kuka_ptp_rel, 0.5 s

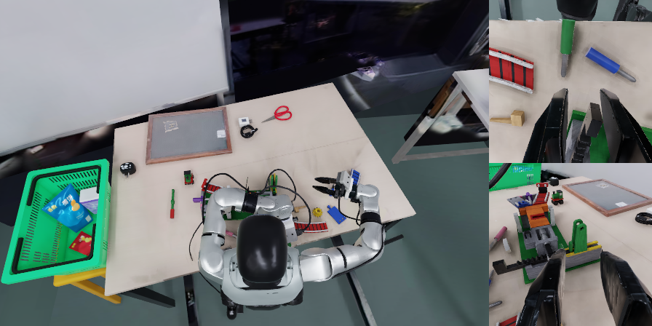R joints -31 -72 36 32 75 -14 80, 303 -207 176, 35 92 -18, 93 -36 0, 29. L joints -93 13 -85 -6 -10 24 -74, 172 -83 78, -12 -8 -99, -26 96 -4, 24. Camera -153 31 1095, 51 2 -86, -1 -100 -2

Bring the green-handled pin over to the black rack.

R: PTP_REL {A1 0.14, A2 -0.19, A3 -0.01, A4 -0.24, A5 0.08, A6 0.03, A7 -0.28}
R: GRIP(29.6)
L: PTP_REL {A1 -3.52, A2 -10.43, A3 -6.89, A4 9.19, A5 0.87, A6 -3.10, A7 2.45}
L: GRIP(22.8)
